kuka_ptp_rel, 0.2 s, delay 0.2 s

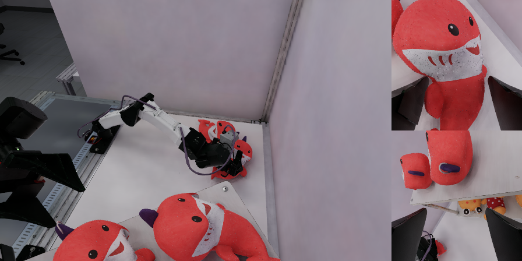R joints 48 79 106 -88 76 103, 279 -231 409, 80 -56 -22, -54 -51 -67, 90. L joints -20 147 125 -27 -54 -56, 610 213 52, 63 63 -45, 76 -62 20, 91. Camera 561 -398 807, -12 71 -69, 99 17 0

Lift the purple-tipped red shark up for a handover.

R: PTP_REL {A1 0.03, A2 0.17, A3 0.15, A4 -0.26, A5 0.04, A6 0.39}
R: GRIP(90.6)
L: PTP_REL {A1 0.00, A2 0.23, A3 0.63, A4 -0.70, A5 0.11, A6 -0.23}
